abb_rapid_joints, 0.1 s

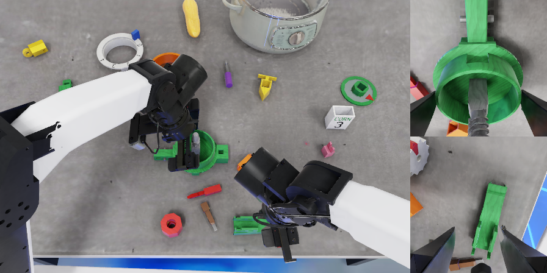R joints 51 78 53 -56 8 130, 176 -121 75, 17 2 -99, -97 -18 -17, 43. L joints -37 114 88 -51 12 -130, 321 22 54, 1 -28 -96, 100 5 0, 84. Camera 4 -1 706, 46 0 -89, 3 -100 2
T_ROB_R: MoveAbsJ [51.5,78.0,52.7,-55.5,8.1,129.8], vmax, fine, tool0;
T_ROB_R: g_MoveTo 43.3;
T_ROB_L: MoveAbsJ [-37.1,113.9,87.7,-51.1,11.6,-129.9], vmax, fine, tool0;
T_ROB_L: g_MoveTo 83.6;

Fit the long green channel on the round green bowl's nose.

T_ROB_R: MoveAbsJ [50.8,81.0,54.6,-57.8,5.4,133.2], vmax, fine, tool0;
T_ROB_R: g_MoveTo 42.0;
T_ROB_L: g_MoveTo 43.1;
